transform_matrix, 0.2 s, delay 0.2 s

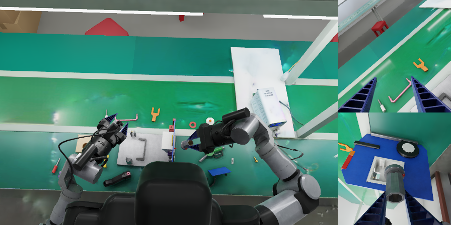R 335 -108 233, 5 57 -82, -98 -14 -15, 30. L 426 195 261, 86 -36 -37, -50 -76 -41, 59. Camera 30 -11 1227, 41 0 -91, 3 -100 1
right matrix: 0.204 -0.978 0.047 0.335 -0.812 -0.142 0.567 -0.108 -0.547 -0.154 -0.823 0.233; gripper: 0.030
left matrix: 0.131 -0.498 0.857 0.426 -0.533 -0.765 -0.363 0.195 0.836 -0.410 -0.365 0.261; gripper: 0.059

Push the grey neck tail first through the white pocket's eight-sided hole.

right matrix: 0.036 -0.991 0.132 0.374 -0.759 0.059 0.648 -0.089 -0.650 -0.124 -0.750 0.262; gripper: 0.000
left matrix: 0.033 -0.513 0.858 0.435 -0.586 -0.705 -0.399 0.167 0.810 -0.490 -0.324 0.271; gripper: 0.058
